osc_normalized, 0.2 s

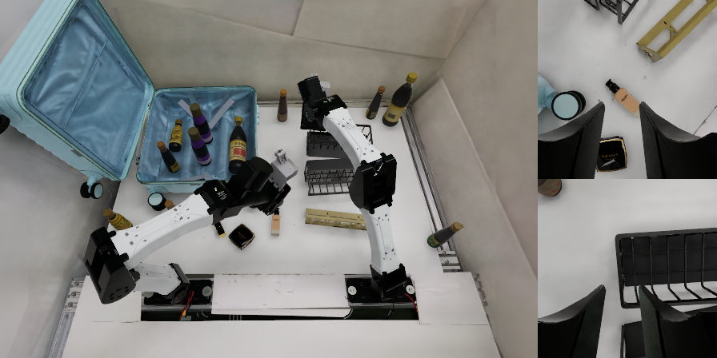R 536 -127 142, 63 -9 -77, -15 -99 -1, 35. L 227 8 193, 45 -61 -65, -80 -60 0, 36. Camera -151 26 953, 50 0 -87, -1 -100 -1

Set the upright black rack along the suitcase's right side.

[0.016, 0.000, -0.149, -0.005, 0.016, 0.042, 0.25, 0.000, 0.000, 0.000, 0.000, 0.000, 0.000, 0.25]
